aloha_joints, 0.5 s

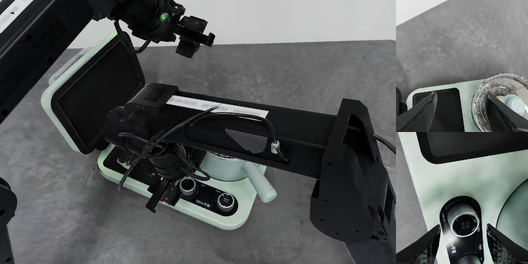R joints 58 126 113 -77 13 3, 260 32 95, 17 -17 -97, 81 -54 24, 45. L joints -34 111 128 -65 2 0, 413 28 315, 54 -38 -75, -56 -83 1, 47. Camera -40 17 629, 62 -2 -78, -3 -100 0
[-0.595, 1.936, 2.242, -1.133, 0.027, 0.003, 0.50, 1.020, 2.208, 1.967, -1.350, 0.219, 0.059, 0.49]

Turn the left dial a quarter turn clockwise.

[-0.595, 1.936, 2.242, -1.133, 0.027, 0.003, 0.51, 1.009, 2.225, 1.928, -1.311, 0.215, 0.029, 0.50]
